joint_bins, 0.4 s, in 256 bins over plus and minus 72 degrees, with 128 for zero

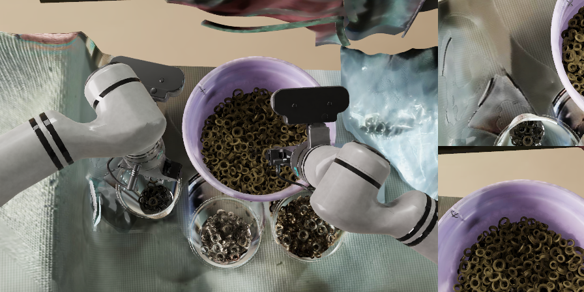R joints 39 107 -119 -97 -153 -87 232, 385 -111 149, 38 8 -92, 6 -100 -6, 31. L joints -68 -94 132 72 108 85 -224, 350 103 168, 2 -1 -100, -27 -96 0, 15. Camera 113 12 1063, 30 -1 -95, -4 -100 0

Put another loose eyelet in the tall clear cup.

145 137 126 171 126 151 117 129 132 127 130 127 130 125 129 32
